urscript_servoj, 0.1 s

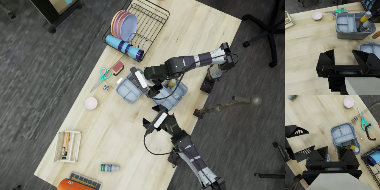R joints 39 99 94 -53 -9 -15, 334 57 210, 33 46 -83, 83 -56 2, 36. L joints -32 38 23 -22 -17 -9, 256 152 133, 81 -16 -57, -22 -97 -5, 73. Camera 239 257 1244, 9 -16 -98, -90 -45 -1
servoj([0.6745, 1.7234, 1.6484, -0.9183, -0.1520, -0.2641]) # right
rq_move(157) # right
servoj([-0.5527, 0.6548, 0.4012, -0.3782, -0.2907, -0.1561]) # left
rq_move(54) # left

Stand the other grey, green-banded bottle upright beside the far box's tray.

servoj([0.6876, 1.8589, 1.8257, -0.9841, -0.1923, -0.3061]) # right
rq_move(158) # right
servoj([-0.1050, 0.6172, 0.4060, -0.4271, 0.0409, 0.0827]) # left
rq_move(52) # left
